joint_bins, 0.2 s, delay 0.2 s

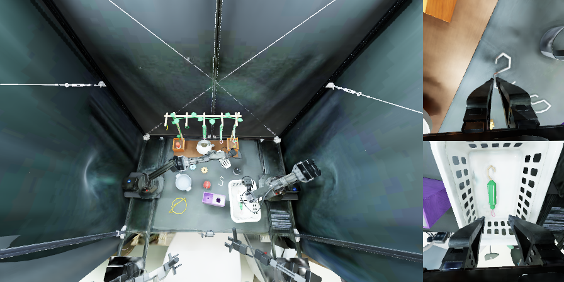R joints 23 -16 34 0 70 110, -110 -230 154, 0 1 -100, 7 -100 -1, 42. L joints 18 53 -44 4 73 -17, 189 -91 37, 9 -12 -99, -84 -54 -1, 3. Camera -217 19 1254, 44 -1 -90, 2 -100 2

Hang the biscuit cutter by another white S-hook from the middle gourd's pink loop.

128 128 128 128 128 128 180 124 114 158 148 89 119 0
